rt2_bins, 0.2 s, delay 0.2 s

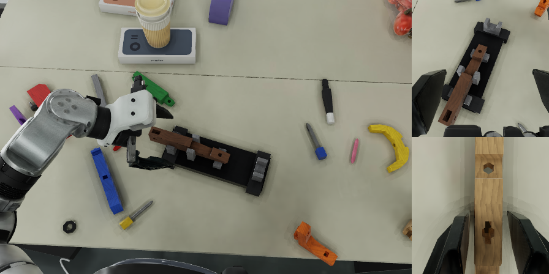R 272 -425 16, 41 -29 -86, -60 -80 -1, 31. L 285 76 158, 16 -79 -60, -98 -19 -1, 81. Camera 62 -18 683, 41 6 -91, 14 -99 0

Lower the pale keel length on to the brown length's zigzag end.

0 128 128 128 129 127 127 227 128 128 128 128 128 128 0
